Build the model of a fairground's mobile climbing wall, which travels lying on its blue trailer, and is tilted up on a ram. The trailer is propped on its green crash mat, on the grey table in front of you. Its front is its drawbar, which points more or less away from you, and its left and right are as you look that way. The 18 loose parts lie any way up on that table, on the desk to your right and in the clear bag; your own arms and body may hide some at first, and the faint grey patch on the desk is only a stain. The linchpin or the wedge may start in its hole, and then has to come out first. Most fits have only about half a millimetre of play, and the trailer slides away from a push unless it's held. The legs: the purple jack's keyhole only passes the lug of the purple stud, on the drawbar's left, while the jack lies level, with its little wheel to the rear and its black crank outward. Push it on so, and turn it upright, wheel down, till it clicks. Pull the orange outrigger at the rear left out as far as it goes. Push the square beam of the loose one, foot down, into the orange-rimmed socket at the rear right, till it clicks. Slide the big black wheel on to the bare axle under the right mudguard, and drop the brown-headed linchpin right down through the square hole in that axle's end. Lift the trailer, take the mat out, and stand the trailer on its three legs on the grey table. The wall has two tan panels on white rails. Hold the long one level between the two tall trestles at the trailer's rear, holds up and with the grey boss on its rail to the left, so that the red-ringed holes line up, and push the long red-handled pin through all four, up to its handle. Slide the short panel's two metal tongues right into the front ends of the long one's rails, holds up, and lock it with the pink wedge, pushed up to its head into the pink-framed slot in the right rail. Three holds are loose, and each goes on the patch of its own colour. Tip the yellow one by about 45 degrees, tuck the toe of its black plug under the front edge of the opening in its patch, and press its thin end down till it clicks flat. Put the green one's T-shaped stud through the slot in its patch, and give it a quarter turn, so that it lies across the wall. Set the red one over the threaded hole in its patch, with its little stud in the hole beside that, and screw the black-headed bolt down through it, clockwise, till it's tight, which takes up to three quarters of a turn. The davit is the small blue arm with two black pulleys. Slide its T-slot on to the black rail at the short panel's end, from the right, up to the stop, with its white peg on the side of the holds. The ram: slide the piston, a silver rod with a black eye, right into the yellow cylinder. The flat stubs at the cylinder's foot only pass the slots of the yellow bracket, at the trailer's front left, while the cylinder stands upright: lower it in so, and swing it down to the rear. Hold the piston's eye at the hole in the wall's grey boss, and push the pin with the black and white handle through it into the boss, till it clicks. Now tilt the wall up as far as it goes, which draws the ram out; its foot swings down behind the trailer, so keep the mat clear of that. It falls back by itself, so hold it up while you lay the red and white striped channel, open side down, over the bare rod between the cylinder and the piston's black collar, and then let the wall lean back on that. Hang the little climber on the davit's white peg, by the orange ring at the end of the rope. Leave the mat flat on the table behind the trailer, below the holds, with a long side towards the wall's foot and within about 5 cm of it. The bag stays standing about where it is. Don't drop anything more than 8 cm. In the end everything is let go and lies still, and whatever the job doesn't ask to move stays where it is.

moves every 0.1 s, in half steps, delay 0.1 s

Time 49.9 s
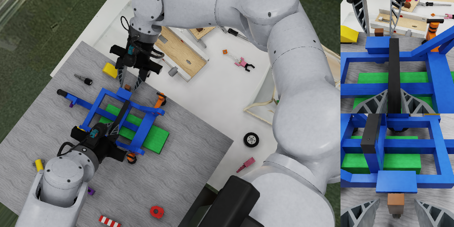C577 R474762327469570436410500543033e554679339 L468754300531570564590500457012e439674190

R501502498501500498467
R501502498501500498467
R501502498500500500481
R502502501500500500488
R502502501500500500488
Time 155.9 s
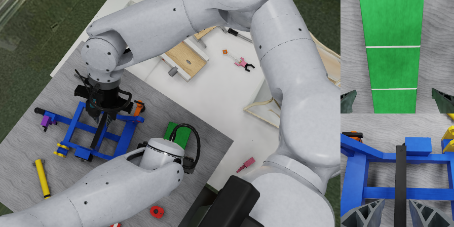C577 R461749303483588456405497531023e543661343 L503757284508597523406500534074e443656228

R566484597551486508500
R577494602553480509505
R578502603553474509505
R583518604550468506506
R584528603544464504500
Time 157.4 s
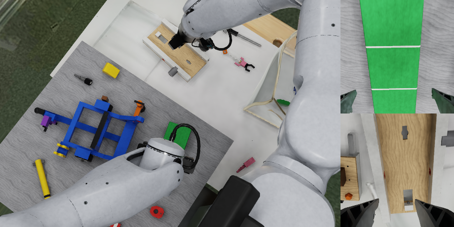C577 R513782374480596518427498432034e569657345 L503757284508597523406500534074e443656228

R517528515502490494500
R504512501
R499502494
R499502494
R501502496
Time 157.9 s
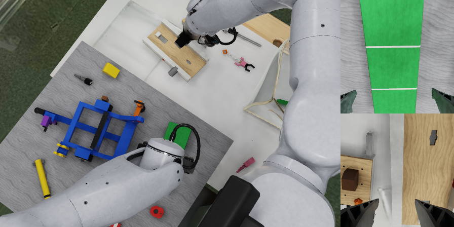C577 R516787377482597519432501427034e564660345 L503757284508597523406500534074e443656228

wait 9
R497510500
R495520504499500502500
R496532509
R495540511499500502500
R493544510
R493542510499500502500
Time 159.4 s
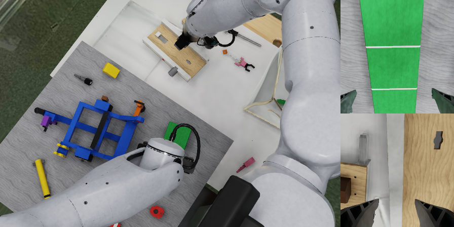C577 R515795379481597517431499427034e560665344 L503757284508597523406500534074e443656228

R494530505
R496520505
R494510505
R495506504
R495502504
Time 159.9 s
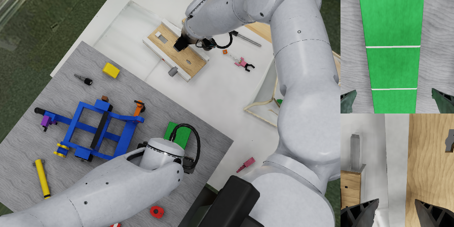C577 R515800379480597516432498427034e556670343 L503757284508597523406500534074e443656228

R498500503
R498498503502500501466
R498498503502500501466
R498498503502500501480
R499498504502500501487
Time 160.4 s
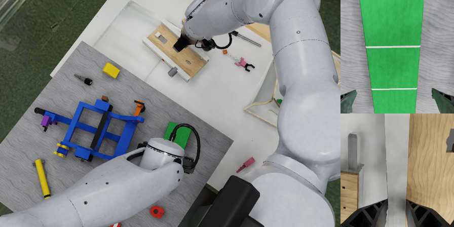C577 R514800379480597516432498427014e556670343 L503757284508597523406500534074e443656228

R499498504502500501487
R501498506500502500486
R501498506
R499498504
R498498503
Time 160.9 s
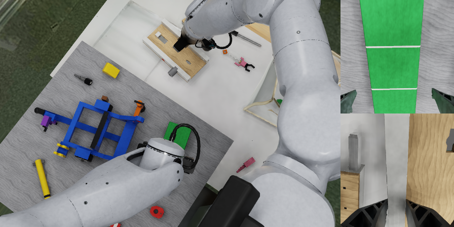C577 R515800379480597516431498427014e556670343 L503757284508597523406500534074e443656228

R498498503
R498498503
R498498503
R498498503
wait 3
R500484503 L486488512497490493500
R499468502 L475474524493478485500
R495446496499500502490 L447456546492462480492
R491432491495500504490 L436444557493452473492
R465418460478500514490 L424434568491444469488
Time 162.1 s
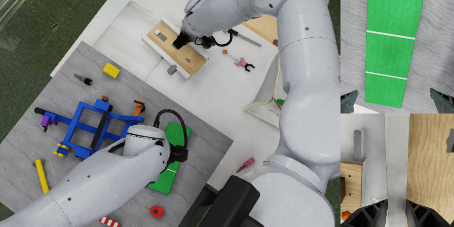C577 R514793378480597515431497427014e560664344 L498751288517597519402515515070e441654224

R442410431465500521490 L420430570489442467492
R428406418458502527490 L416428575490440466489
R428408418458502527490 L414428574489440465493
R431410418460502525490 L414428574487440466490
R432410416458502524490 L414430571489440467493
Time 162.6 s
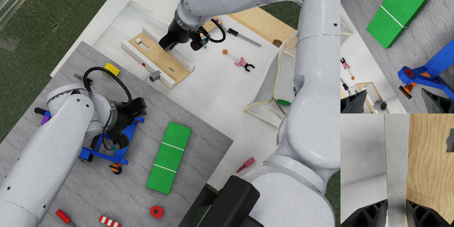C577 R499771359463591483435461435014e569655345 L481734305538590522419544461053e439649220

R431410415457500526490 L426436565489446470490
R431410415457500526490 L429442560490452473493
R437418423462500522490 L449454547494464481494e505504514
R443426429466500520490 L458466534495472486500e504508508
R457444444473500517490 L482484519499486492500
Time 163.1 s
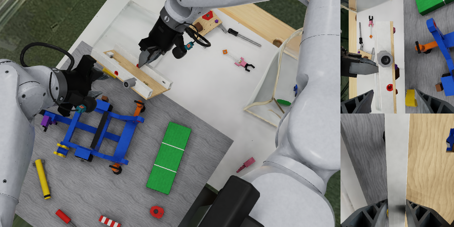C577 R482750338445569453446428457014e571653345 L465719319548582532455555429040e440646223

R468460455479500512490 L490496507
R487482473489500505490
R495492486
R499498494
hold
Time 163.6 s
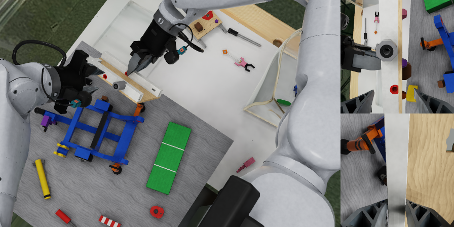C577 R477743331441560446451420466014e570653345 L463718320548581534459555428039e440647223

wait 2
L506510505
L513518509
L522530514
L524538518501500498500
L522532514
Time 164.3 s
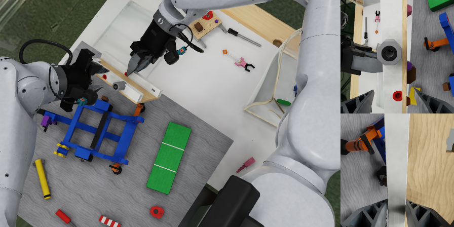C577 R477743330441559446451420466014e570653345 L466722323548580535459556428039e441649225

L514522508
L506512505
L503508502
L502504501
hold
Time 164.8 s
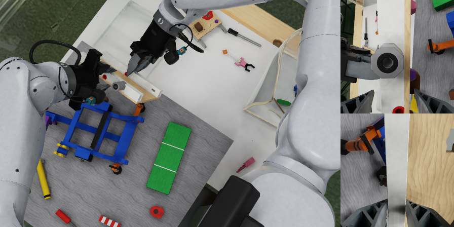C577 R477743330441559446451420466014e570653345 L469726324549580535459556428039e442652227

L500502500500500500461
L500502500500500500461
L500502500500500500476
L500502500500500500476
L500502500500500500476
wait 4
R500500500500500500514
R500500500500500500509
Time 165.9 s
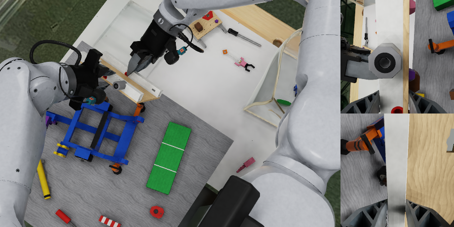C577 R477743331441559446451420466015e571653345 L469726325549580535459557428025e442652227

R500500500500500500506
L499496502
L499496502
L502496501
L502496501
L502496501
L502496501
L502496501
L502496501
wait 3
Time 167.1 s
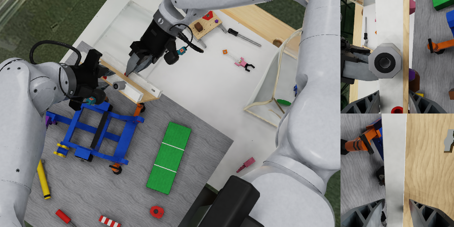C577 R477742330440559446451420466023e571653345 L469727324549580535459556428025e442652227

hold
R505494506
R512488511
R519478521 L497496498493492493490
R526470526 L491494496487486483490
R520472524 L479492495480474473490
R513478519 L476492492473466466490
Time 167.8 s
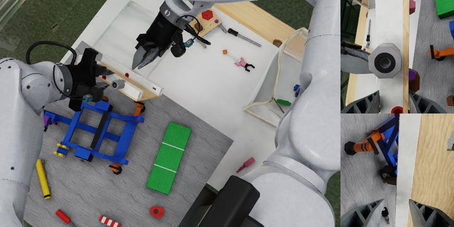C577 R482739334441560445451420466023e575652345 L468725324554577533470554422025e442653228

R506486509 L473492493468462459490
R500494503 L473490493467460457490
R498496499 L470492493466456455490
R498496499e490490503 L471492492467456454490
Re490490503 L473496490467458454490
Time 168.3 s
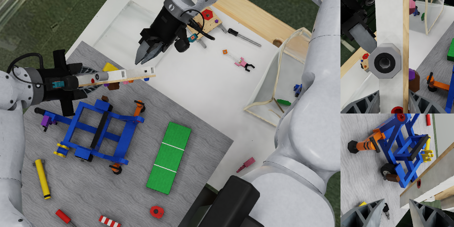C577 R484737336441559446451420466023e577651344 L462721321570563534519530407025e444659229

R493496500 L471498489467458454490
R493496500 L471502492466458455490
R496498499 L471504489466458455490
L469510488465458453490
L469514485465458453490
